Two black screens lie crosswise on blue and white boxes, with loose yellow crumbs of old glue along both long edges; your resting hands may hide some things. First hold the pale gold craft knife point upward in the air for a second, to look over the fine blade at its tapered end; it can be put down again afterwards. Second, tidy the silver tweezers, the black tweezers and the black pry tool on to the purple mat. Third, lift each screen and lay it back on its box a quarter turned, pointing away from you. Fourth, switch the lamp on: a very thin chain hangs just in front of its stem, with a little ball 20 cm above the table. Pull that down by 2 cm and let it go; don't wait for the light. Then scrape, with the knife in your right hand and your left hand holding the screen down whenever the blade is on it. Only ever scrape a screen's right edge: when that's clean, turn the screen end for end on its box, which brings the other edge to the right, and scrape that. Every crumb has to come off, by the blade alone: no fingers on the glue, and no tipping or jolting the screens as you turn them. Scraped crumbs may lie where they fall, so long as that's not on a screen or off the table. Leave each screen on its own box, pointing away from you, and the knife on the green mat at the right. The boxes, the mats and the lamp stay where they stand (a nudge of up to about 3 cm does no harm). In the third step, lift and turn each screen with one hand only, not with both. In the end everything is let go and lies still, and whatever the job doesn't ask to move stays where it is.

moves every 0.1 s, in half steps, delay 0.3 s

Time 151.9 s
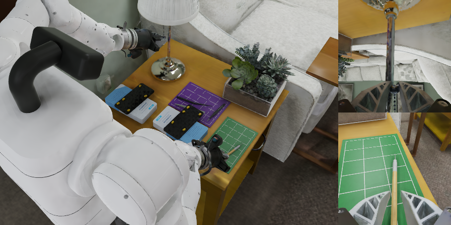C550 R550764425558564550565500424022e507691313 L498725538574541554441500581010e420635451

L499506497
L498504499
L498504499
L498504499499500502515
L498504499499500502515
L500498500501500498510
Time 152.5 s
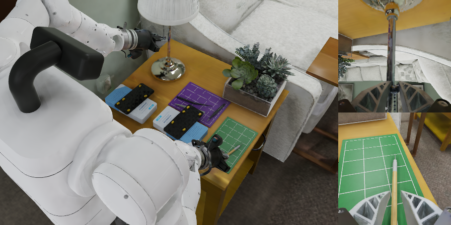C550 R550764425558564550565500424022e507691313 L498726538574542553441500581010e420635451

L502494501
L501494503
L501496503
L501496503
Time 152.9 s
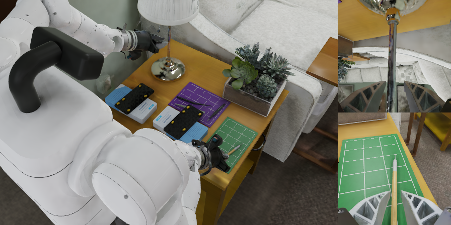C550 R550764425558564550565500424022e507691313 L497727537573542553441500581024e420635451

L501496503
hold
hold
hold
